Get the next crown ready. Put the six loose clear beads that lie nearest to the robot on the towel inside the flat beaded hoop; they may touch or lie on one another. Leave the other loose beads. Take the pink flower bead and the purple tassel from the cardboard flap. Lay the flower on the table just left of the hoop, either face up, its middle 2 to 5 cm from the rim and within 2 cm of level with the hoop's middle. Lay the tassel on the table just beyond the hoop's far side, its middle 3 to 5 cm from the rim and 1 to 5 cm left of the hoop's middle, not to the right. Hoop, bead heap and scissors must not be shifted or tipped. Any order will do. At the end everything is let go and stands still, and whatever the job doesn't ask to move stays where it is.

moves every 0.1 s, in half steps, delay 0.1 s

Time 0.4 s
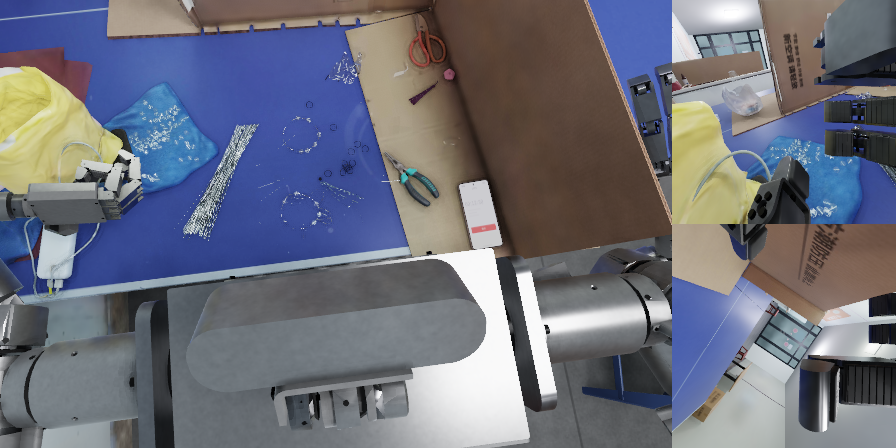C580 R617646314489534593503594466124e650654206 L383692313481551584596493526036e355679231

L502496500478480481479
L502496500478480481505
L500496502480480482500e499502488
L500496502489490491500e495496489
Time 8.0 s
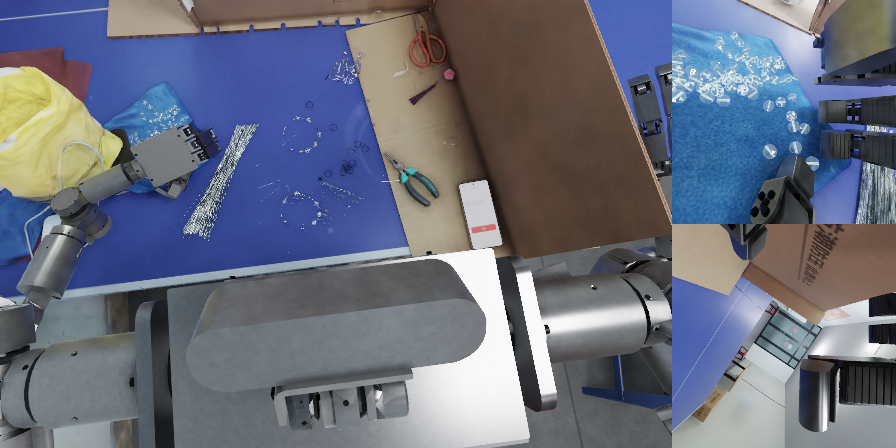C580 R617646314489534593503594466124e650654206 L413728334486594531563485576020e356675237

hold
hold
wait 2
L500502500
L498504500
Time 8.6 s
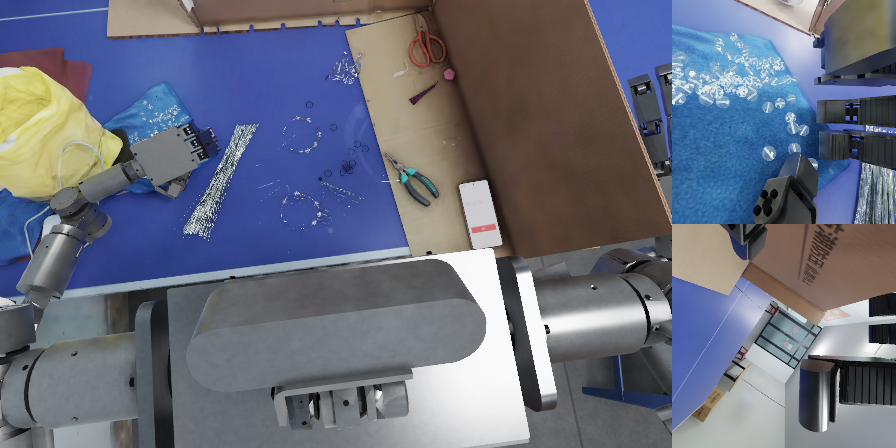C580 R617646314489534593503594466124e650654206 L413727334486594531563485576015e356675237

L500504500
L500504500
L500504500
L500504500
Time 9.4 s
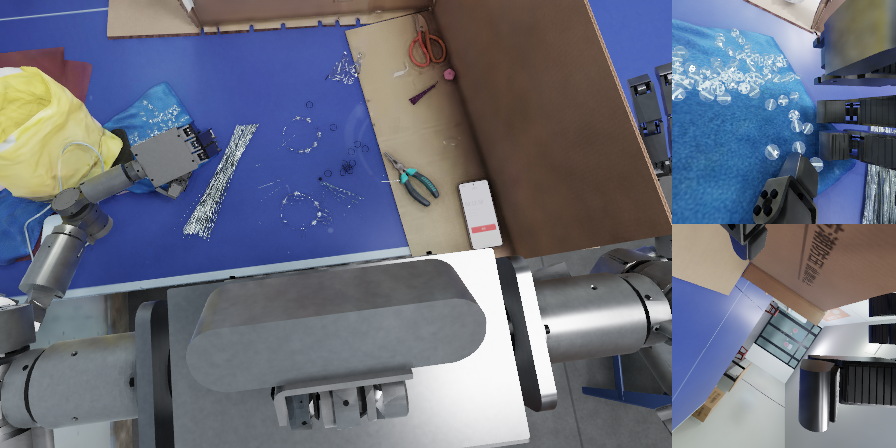C580 R617646314489534593503594466124e650654206 L413729334486594530563485576015e357676238

L500506500e510510499
L502506498
L500500500
L500500500
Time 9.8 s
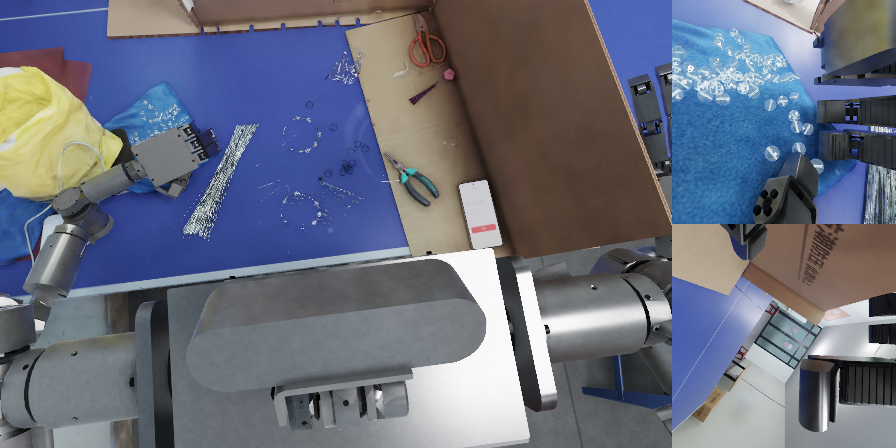C580 R617646314489534593503594466124e650654206 L413729334486594531563484576015e358677238

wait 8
L500494500
L500486500
L500488500500500500507
L500492500500500500507
hold
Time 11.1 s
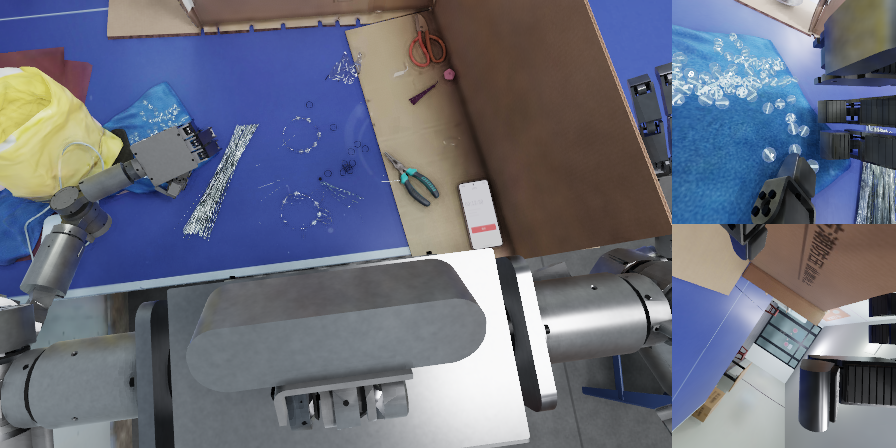C580 R617646314489534593503594466124e650654206 L414727334486594531564485576020e357676237

hold
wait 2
L500500500500500500495
L502500498500500500495
L502502498
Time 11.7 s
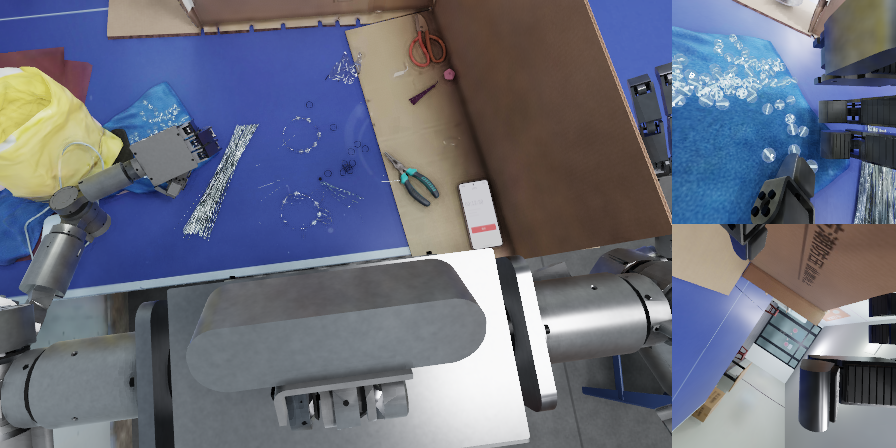C580 R617646314489534593503594466124e650654206 L414727334486594531564485576018e357676237

L500504500
L500504500
L500504500
L502504500
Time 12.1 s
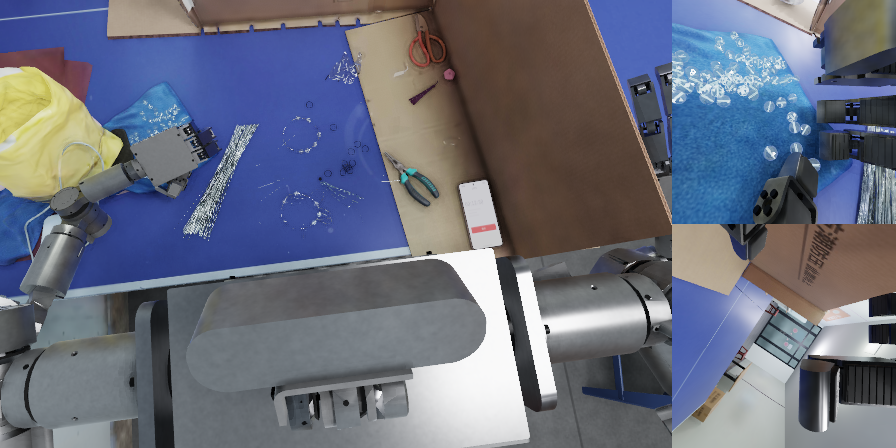C580 R617646314489534593503594466124e650654206 L413728334486594530563485576015e357676237

hold
L500504500
L500504500
L502504500
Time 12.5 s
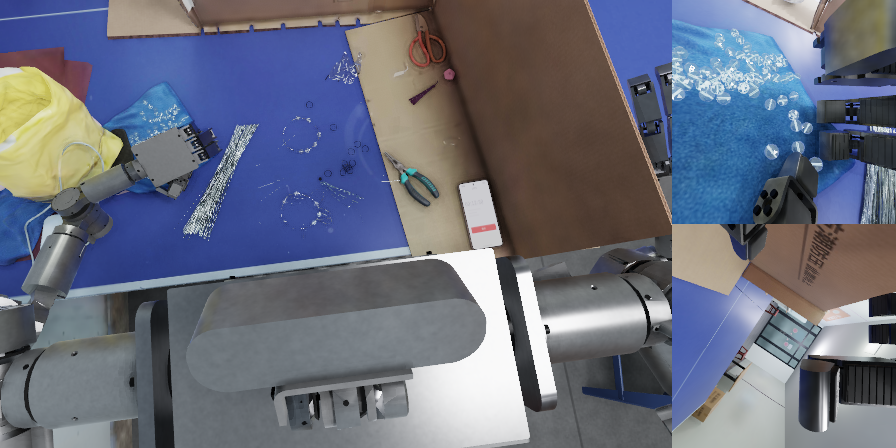C580 R617646314489534593503594466124e650654206 L413729334486594530563485576015e358677237

L500504500
L500504500
L500500500
L500500500
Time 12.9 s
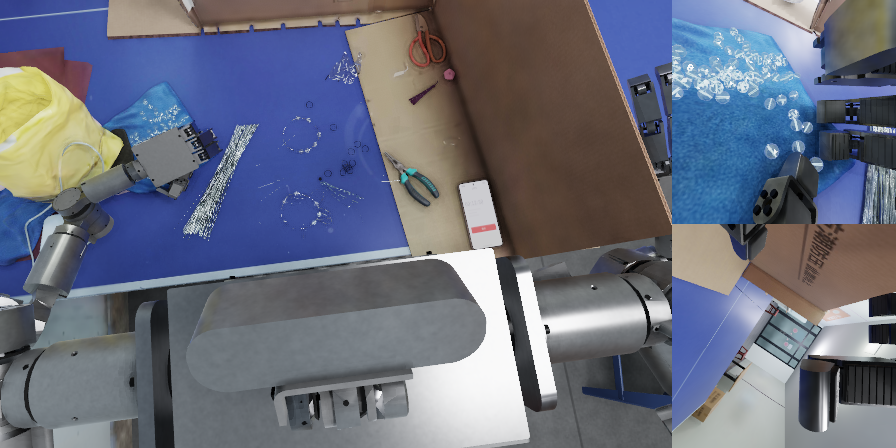C580 R617646314489534593503594466124e650654206 L414729334487594531563484576015e358677237

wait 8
L498502498
L497504496
L498502498500500500492
L500502500500500500492
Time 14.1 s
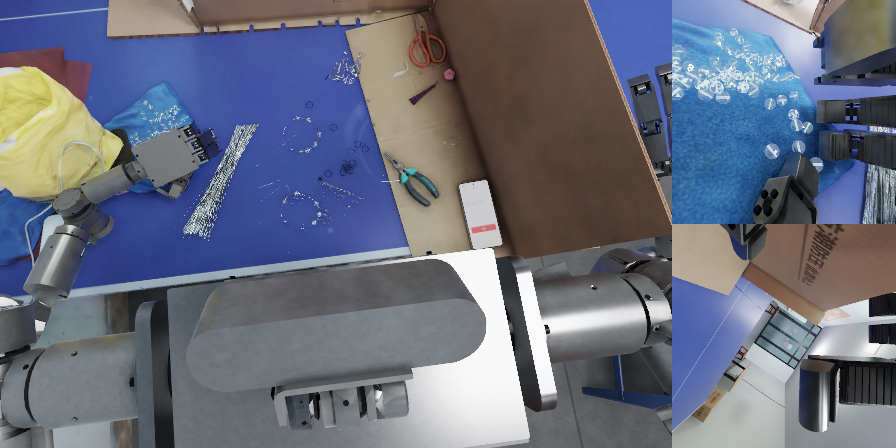C580 R617646314489534593503594466124e650654206 L413729334487594531563484576013e358677237

hold
hold
hold
hold
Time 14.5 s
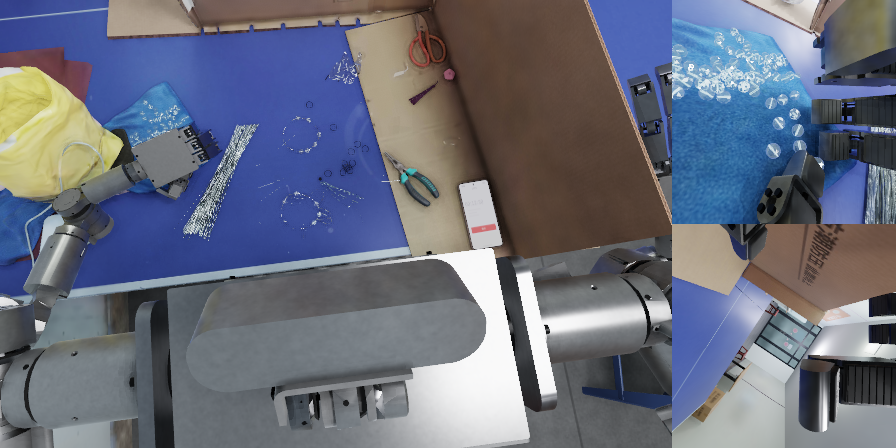C580 R617646314489534593503594466124e650654206 L413729334487594531564484576007e358677237

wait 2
L498490500
L498480500
L500460500
L500442500
L498466500
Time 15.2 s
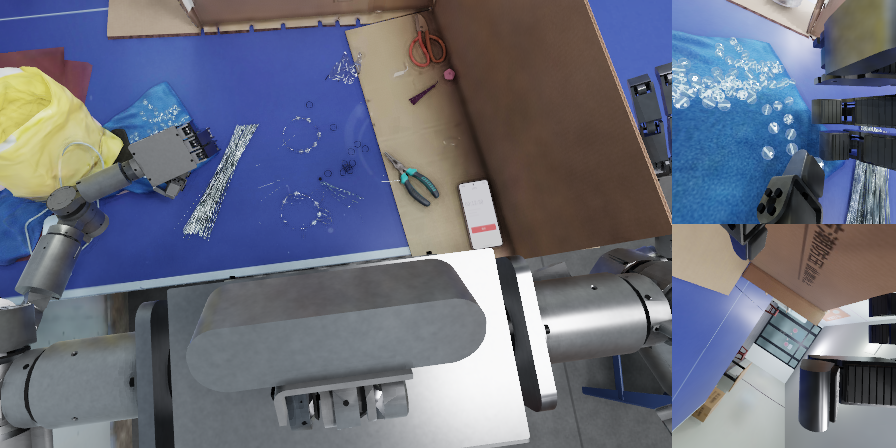C580 R617646314489534593503594466124e650654206 L414724333486594531564485575007e356675236

L498494502
L498500502
L498500500
hold
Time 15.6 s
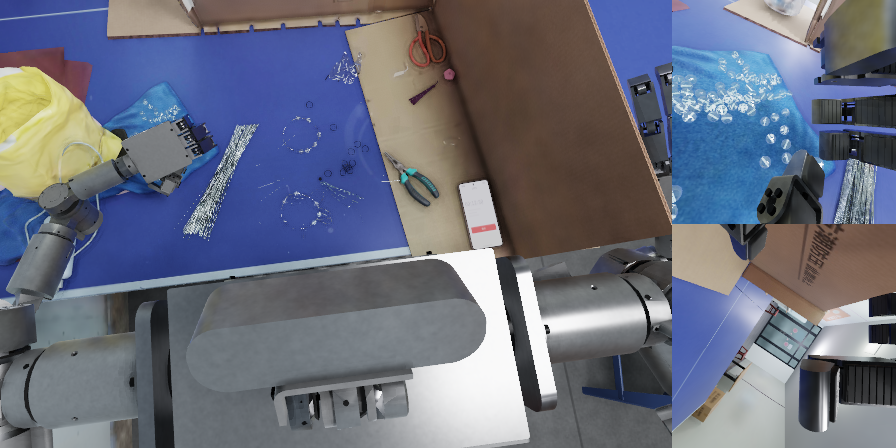C580 R617646314489534593503594466124e650654206 L413720334486594531563484576007e354674236

L509500507500498498500e506504503
L529506524501492494500e521514511
L558514541499486490500e544528521
L588516557500484486500e564536534
L613516562498482486500e579536544
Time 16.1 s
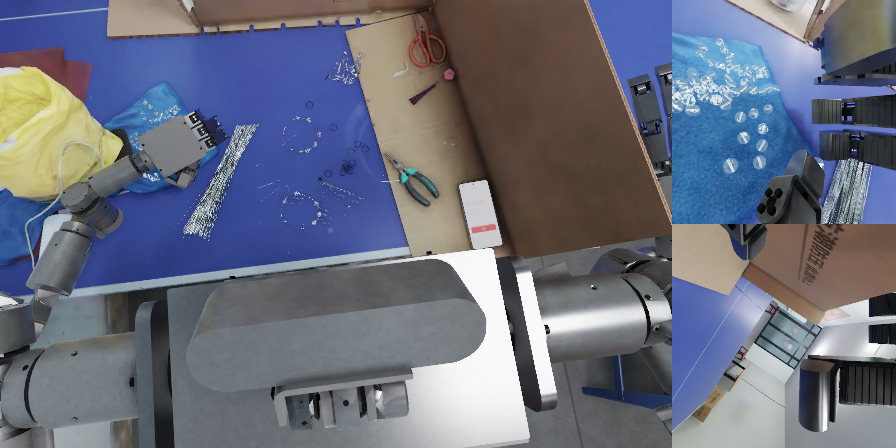C580 R617646314489534593503594466124e650654206 L425724342489595530556481581007e363679241

L636514559495484487500e591530549
L651510548495488491500e599522552
L659502537495492495500e601512552
L652494524494496497500e595504548
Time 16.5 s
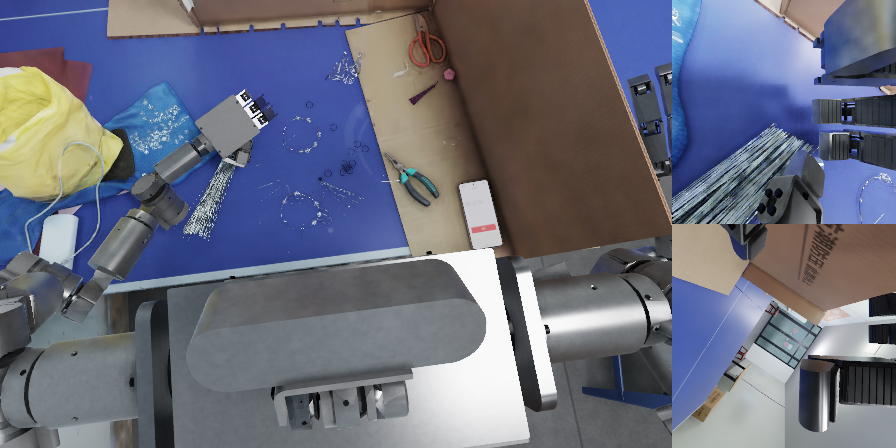C580 R617646314489534593503594466124e650654206 L456726352492596526546481587007e382683250

L634488512496500500500e582496540
L602486504498502502500e561492529
L560490501e536494516
L522494501e515498506
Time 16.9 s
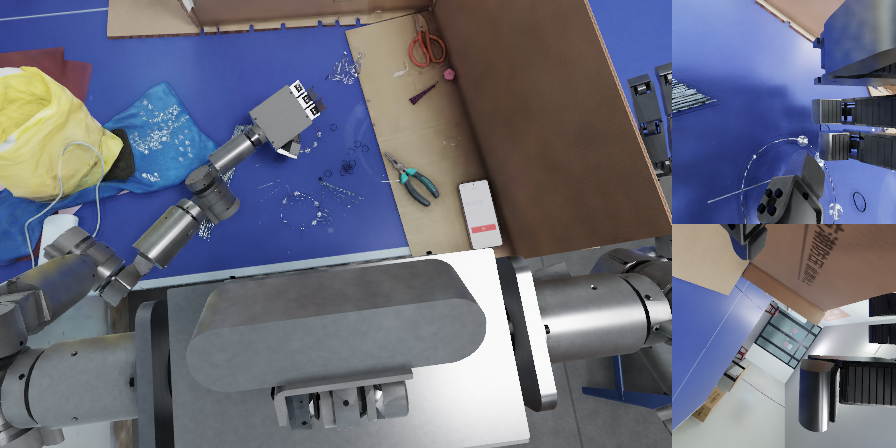C580 R617646314489534593503594466124e650654206 L478724354492597524546482587007e395683257

hold
hold
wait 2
L500508500
L500516502500500502500
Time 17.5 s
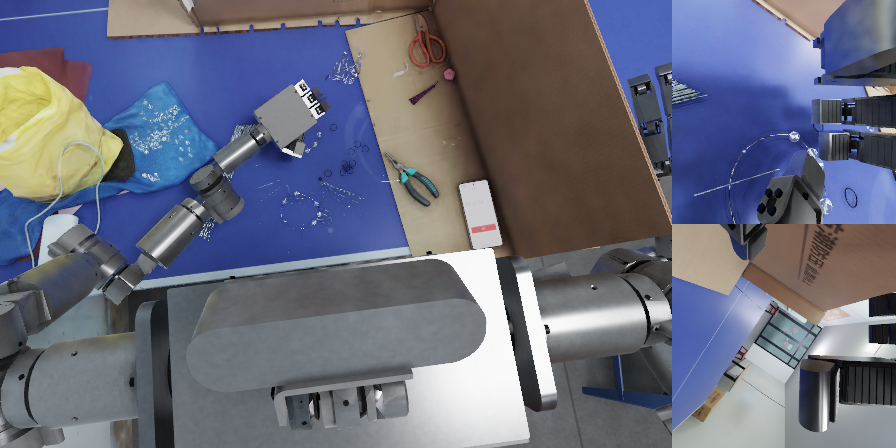C580 R617646314489534593503594466124e650654206 L479724354492597523546483587007e397683257

L500516500
L502512500
L502504500500500500510e515506492
L500500500500500500510e511506491
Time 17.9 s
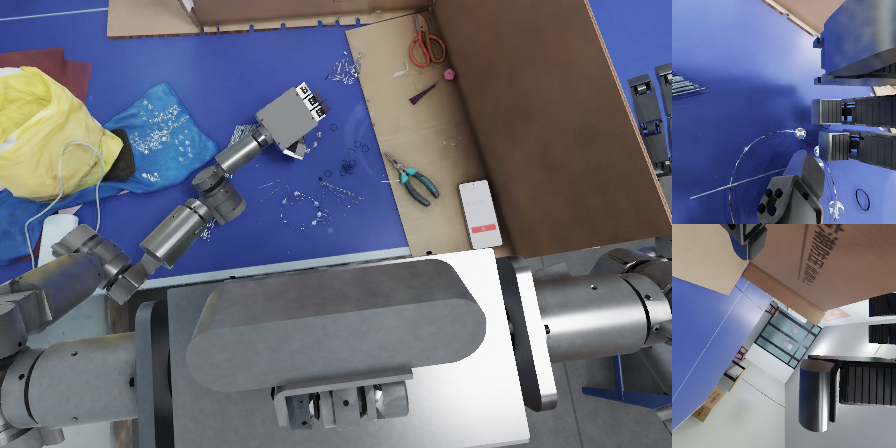C580 R617646314489534593503594466124e650654206 L479727354491597523546484587009e399683257

hold
hold
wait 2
L500492500
L500486500
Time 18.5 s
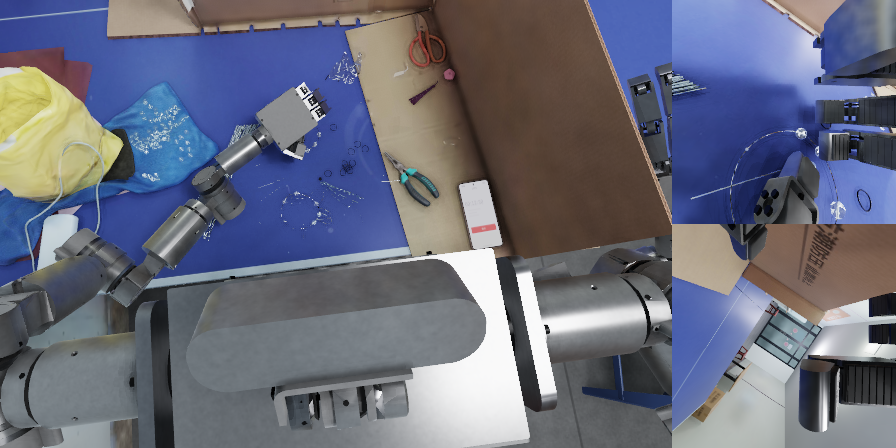C580 R617646314489534593503594466124e650654206 L479727354491597523546483587013e399684256

L500474500500500500508
L500464500500500502508
L498476502
L498494502
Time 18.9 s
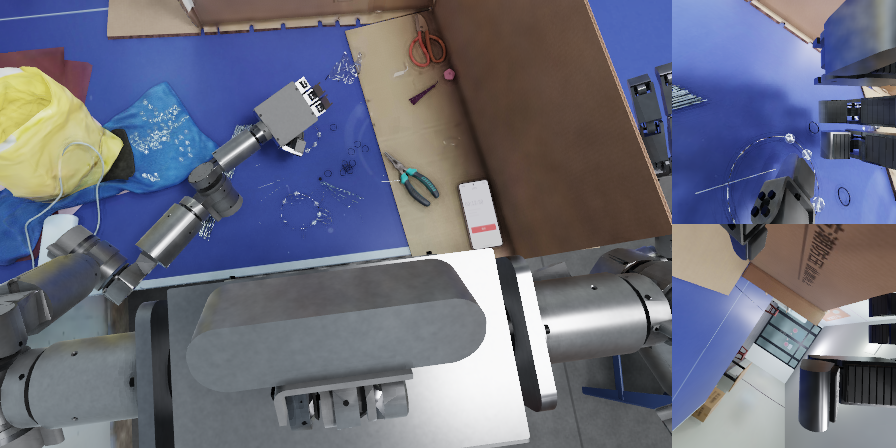C580 R617646314489534593503594466124e650654206 L479721354491597523546483587020e396683257

hold
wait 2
L500480500
L500460500
L498474502
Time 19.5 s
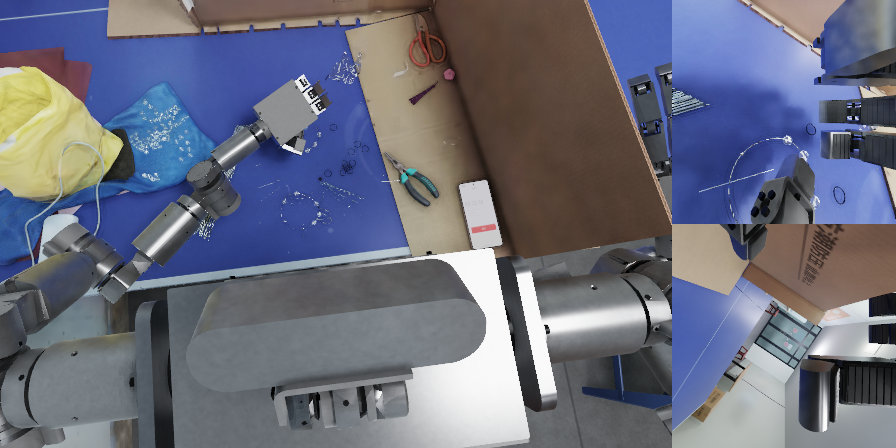C580 R617646314489534593503594466124e650654206 L479718354491597523546484587020e395682258

L498496502
hold
hold
L498502500e502502496
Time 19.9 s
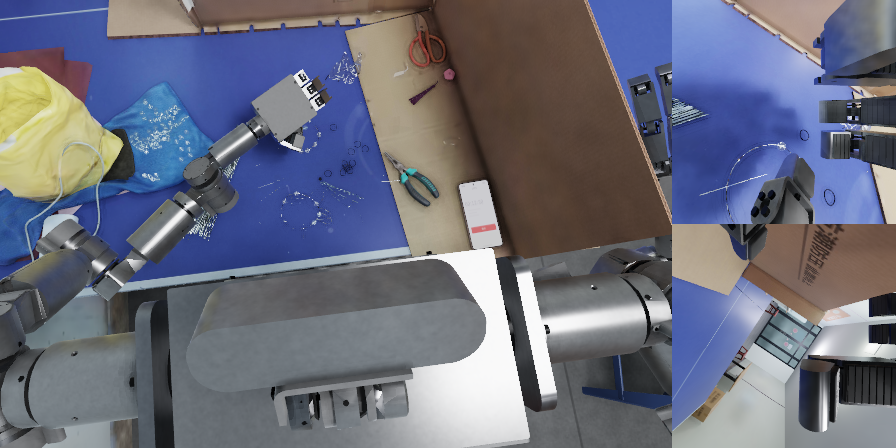C580 R617646314489534593503594466124e650654206 L479715354491597523546483587020e393682259

L498506500498494500500e509506491
L494514499496488503500e516510484
L490520501494482503500e523514479
L481522504493476505500e528518471
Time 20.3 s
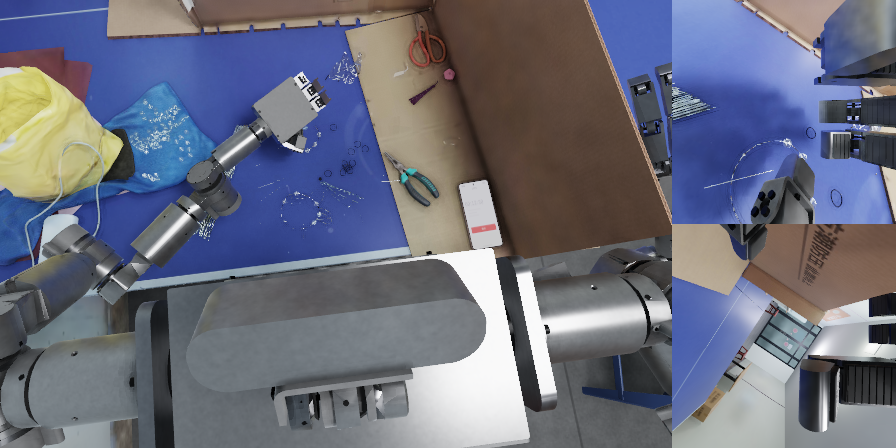C580 R617646314489534593503594466124e650654206 L478718354487597521542486590020e395683257

L474522499489470505500e534520466
L459522503491464507500e537520460
L443520503493458505500e542520455
L430516500493452505500e549518447
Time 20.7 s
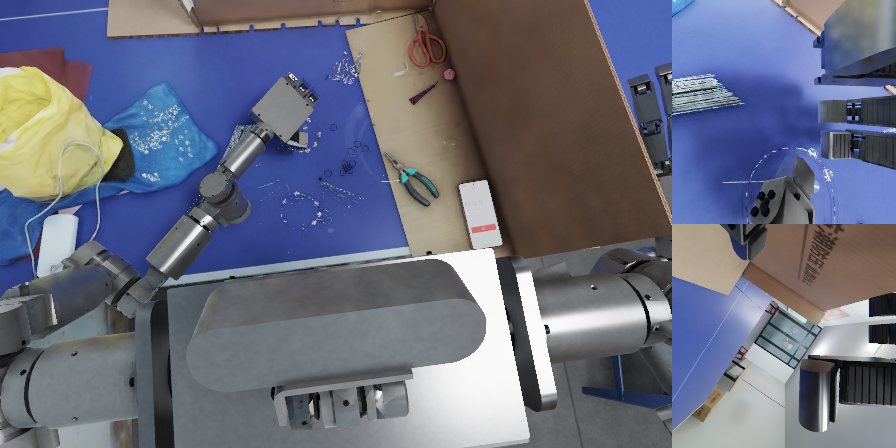C580 R617646314489534593503594466124e650654206 L471723355481598510518494598020e402687250

L416516492494446503500e548514449
L403510486496442502500e547512447
L390504477497440506500e547508447
L385500466500440504500e546504449
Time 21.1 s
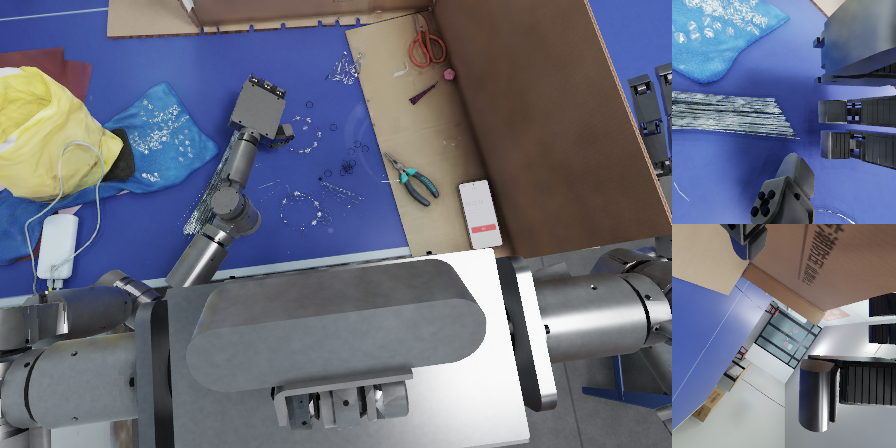C580 R617646314489534593503594466124e650654206 L452725353477597497477498597020e413690238

L382496458503442504500e542500449
L383492448505444507500e540498452
L390488443505446509500e537494458
L400484440505452509500e535494464
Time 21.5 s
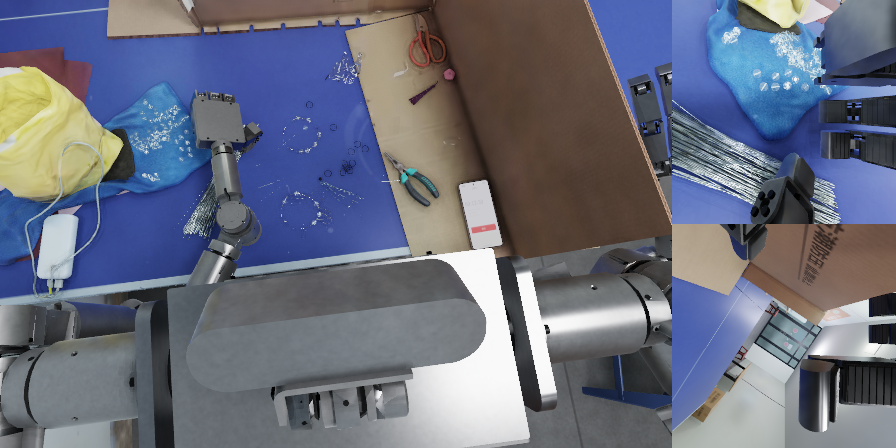C580 R617646314489534593503594466124e650654206 L427723343477597489438494578020e421690228

L416482444507460509500e528494467
L433484450507468509500e523494475
L452488462505478507500e516494482
L472494479502488504500e509496491
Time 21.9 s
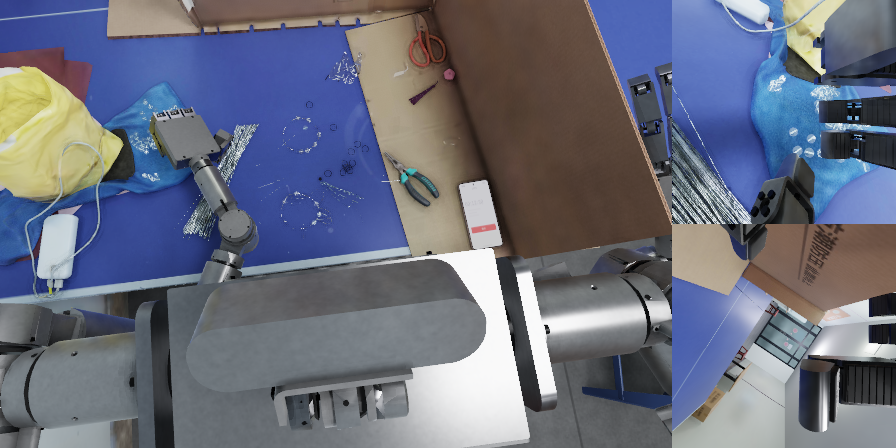C580 R617646314489534593503594466124e650654206 L410719332475596487419487557020e427689222

L491498491e504498498
hold
hold
hold
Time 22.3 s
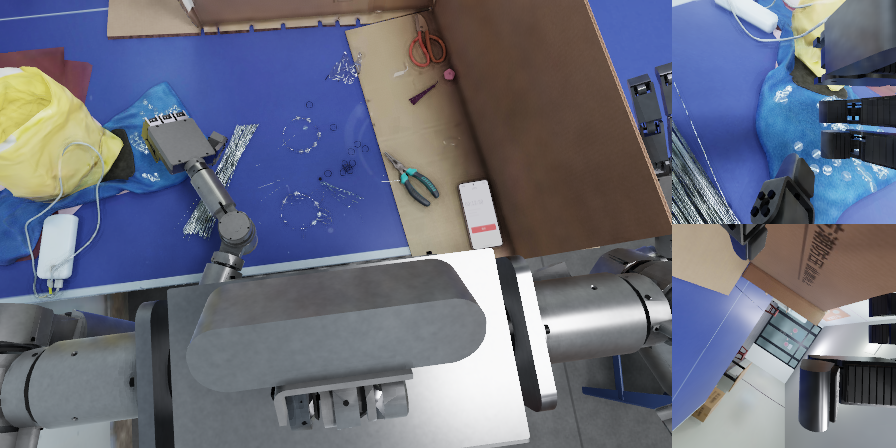C580 R617646314489534593503594466124e650654206 L408719330474596486417486554020e427689221

hold
L486520500e486506500
L458556497e458514501
L450560496e454516500
L472528497e478506501
